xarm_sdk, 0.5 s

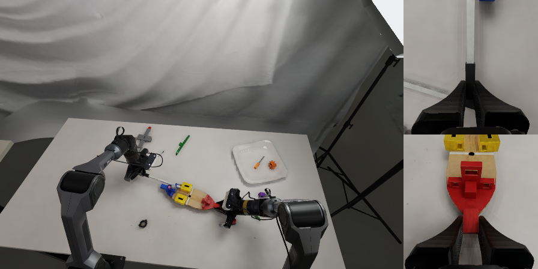R 277 -103 28, 20 74 -64, 97 -26 0, 18. L 391 252 50, -3 -13 -99, -97 25 0, 10. Camera -70 -37 919, 64 3 -77, 9 -100 3
right.set_servo_cartesian([276.7, -102.9, 27.6, -180.0, -50.0, 75.0])
right.set_gripper_position(153)
left.set_servo_cartesian([391.0, 252.5, 49.7, -179.9, -7.5, -104.7])
left.set_gripper_position(86)

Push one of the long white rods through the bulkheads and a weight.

right.set_servo_cartesian([276.6, -102.9, 27.6, -180.0, -50.0, 75.1])
right.set_gripper_position(35)
left.set_servo_cartesian([380.4, 205.7, 48.3, -180.0, -7.5, -104.8])
left.set_gripper_position(0)
